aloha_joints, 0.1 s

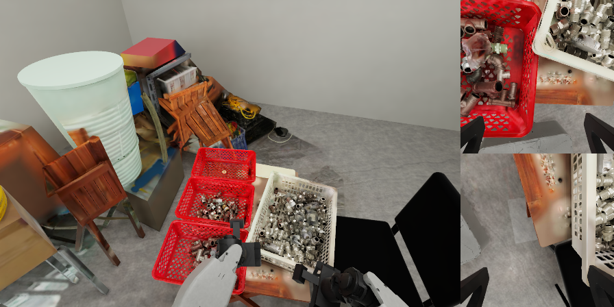R joints 15 -28 14 115 47 -43 66, 395 -195 203, 27 20 -94, 89 -42 17, 89. L joints 4 14 -32 -102 75 55 -59, 496 19 217, 37 -19 -91, -8 -98 17, 89. Torso joints -266. Base. Camera 157 61 968, 75 -1 -66, -1 -100 0
[0.064, 0.247, -0.555, -1.779, 1.314, 0.953, -1.038, 0.99, 0.270, -0.480, 0.239, 2.001, 0.818, -0.754, 1.145, 0.99, -0.266, 0.000, 0.000, 0.000]

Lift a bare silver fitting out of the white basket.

[0.064, 0.247, -0.555, -1.779, 1.314, 0.953, -1.038, 0.99, 0.270, -0.480, 0.239, 2.001, 0.818, -0.754, 1.145, 0.99, -0.266, 0.010, 0.001, 0.000]
